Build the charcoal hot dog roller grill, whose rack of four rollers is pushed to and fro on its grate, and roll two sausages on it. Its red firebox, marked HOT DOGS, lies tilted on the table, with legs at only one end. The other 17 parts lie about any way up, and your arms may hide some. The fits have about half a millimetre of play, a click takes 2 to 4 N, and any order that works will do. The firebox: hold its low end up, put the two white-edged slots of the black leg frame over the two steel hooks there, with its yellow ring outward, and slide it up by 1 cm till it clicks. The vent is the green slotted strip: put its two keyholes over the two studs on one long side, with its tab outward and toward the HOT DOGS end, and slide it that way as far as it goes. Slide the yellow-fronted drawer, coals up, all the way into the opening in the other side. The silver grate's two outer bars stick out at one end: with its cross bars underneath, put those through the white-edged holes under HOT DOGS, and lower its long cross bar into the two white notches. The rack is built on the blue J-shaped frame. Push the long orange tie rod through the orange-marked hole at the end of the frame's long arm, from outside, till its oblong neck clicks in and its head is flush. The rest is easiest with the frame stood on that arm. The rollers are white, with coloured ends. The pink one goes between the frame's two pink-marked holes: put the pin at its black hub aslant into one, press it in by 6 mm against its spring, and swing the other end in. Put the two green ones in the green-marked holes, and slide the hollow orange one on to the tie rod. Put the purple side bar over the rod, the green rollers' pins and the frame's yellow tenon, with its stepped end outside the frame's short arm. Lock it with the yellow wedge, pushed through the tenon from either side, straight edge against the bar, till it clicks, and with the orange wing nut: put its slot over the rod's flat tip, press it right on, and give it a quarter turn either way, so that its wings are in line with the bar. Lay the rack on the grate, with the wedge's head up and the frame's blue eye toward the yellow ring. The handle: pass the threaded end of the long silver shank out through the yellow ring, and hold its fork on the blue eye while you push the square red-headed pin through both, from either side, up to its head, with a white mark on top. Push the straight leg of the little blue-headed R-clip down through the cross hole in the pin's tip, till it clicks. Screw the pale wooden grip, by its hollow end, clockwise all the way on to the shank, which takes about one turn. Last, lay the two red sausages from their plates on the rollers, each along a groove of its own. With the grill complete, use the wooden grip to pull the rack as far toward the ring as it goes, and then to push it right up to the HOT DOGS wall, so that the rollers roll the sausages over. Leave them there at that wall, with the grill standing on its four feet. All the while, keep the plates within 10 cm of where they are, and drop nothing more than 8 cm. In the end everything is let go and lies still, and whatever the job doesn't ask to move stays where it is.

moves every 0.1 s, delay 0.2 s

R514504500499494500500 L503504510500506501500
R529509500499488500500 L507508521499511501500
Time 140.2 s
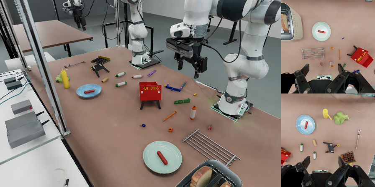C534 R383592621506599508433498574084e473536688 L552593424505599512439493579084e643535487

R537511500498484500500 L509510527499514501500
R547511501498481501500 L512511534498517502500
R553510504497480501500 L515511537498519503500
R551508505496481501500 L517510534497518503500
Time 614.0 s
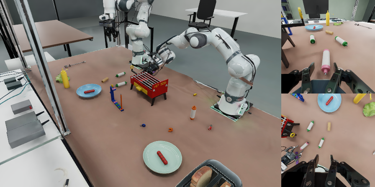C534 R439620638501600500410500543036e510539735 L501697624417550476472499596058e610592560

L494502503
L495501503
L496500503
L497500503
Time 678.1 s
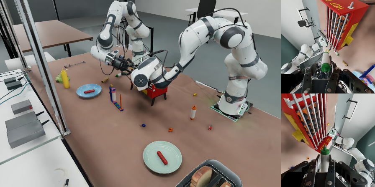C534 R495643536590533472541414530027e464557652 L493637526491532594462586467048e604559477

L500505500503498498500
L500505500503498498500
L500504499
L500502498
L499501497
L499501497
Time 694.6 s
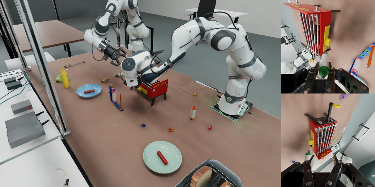C534 R476635558581556485553441561059e468545666 L483651523499567574445562444028e597564484

R479494540486482517500 L465516491478510509490
R478493540486482517500 L464513491479510510490
R478492541486481516500 L463511492479510510490
R477497540487481516500 L464508493479509510490
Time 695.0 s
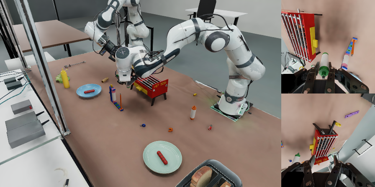C534 R470634570573568490550458576059e473540674 L475654519498582557434542438028e593568489

R477503540487480515500 L464506495479509510490
R477515536488480514500 L467504497481508509490
R477525533488480513500 L470502499483508509490
R482524523491485510500 L477504500487506506490
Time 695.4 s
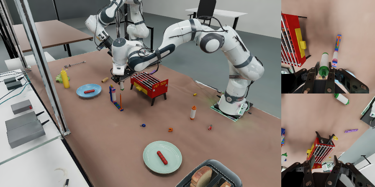C534 R464633583563578496539474588059e478536681 L465654516492592539425520437028e590572494

R483528521492485509500 L482507500490505505490
R483530521492484509500 L485510500491504503490
R484528519492484508500 L488512500493504503490
R484529521492483508500 L490517501494504502490
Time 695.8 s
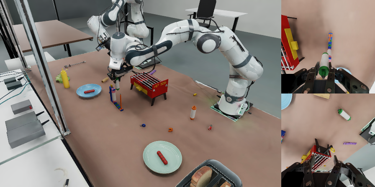C534 R459641591554584499526484595059e481535684 L459652516487595528421507439028e588574498

R483530523492482508500 L492522502495503501490
R485524520492484507500 L494522502496503501490
R485525522492482507500 L495526502497503500490
R484526525492480507500 L496530501497503500490
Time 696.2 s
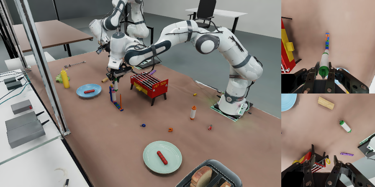C534 R455651598548588503511490599059e481535685 L457654515485596524420503440028e587576499

R487520519494483506500 L498526501497503500490
R487521522494482506500 L498529501497503500490
R486523524493479507500 L499532502498503500490
R485526527492476507500 L500535502498503500490
